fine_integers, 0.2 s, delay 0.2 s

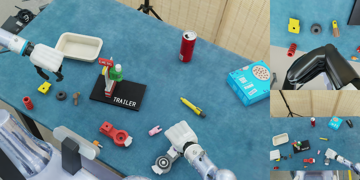R 345 -163 61, -21 12 -97, 46 89 1, 24, tips -22 94 112, -42 113 138, -31 76 72, -48 78 65, -63 79 55. L 299 342 130, -30 -12 -95, 31 -95 2, 29, tips 9 94 115, 31 117 139, 28 79 84, 44 75 72, 59 76 62. Camera -125 -304 1135, 46 31 -83, 55 -83 0
34530,-16274,6101,-6881,-28280,-968,2393,-2240,9447,11180,-4230,11285,13755,-3062,7643,7235,-4755,7803,6515,-6267,7932,5468,29918,34221,13036,29930,4770,-4961,2917,933,9392,11490,3065,11706,13933,2849,7910,8370,4368,7460,7237,5886,7598,6190

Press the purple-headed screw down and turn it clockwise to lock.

34574,-16260,6201,-6797,-28327,-907,0,-2127,9560,10919,-4189,10956,13636,-3062,7643,7234,-4755,7803,6514,-6267,7932,5467,29930,34222,13016,29940,4788,-4947,3460,906,9431,11415,3064,11696,13930,2847,7911,8366,4367,7460,7234,5883,7599,6185
